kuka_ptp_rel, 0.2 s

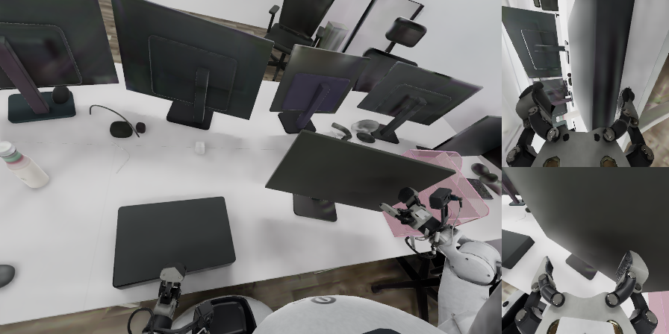R joints -110 -62 148 -120 -18 -43 53, 354 -451 320, 91 34 -24, 36 -93 1, 120. L joints 81 -20 -5 -122 147 34 -49, 241 204 93, 87 -33 -35, -38 -1 -93, 120. Camera 151 197 807, 52 -31 -80, -17 -95 26

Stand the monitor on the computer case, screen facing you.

L: PTP_REL {A1 0.01, A2 -0.32, A3 -0.03, A4 0.67, A5 0.32, A6 0.53, A7 0.13}
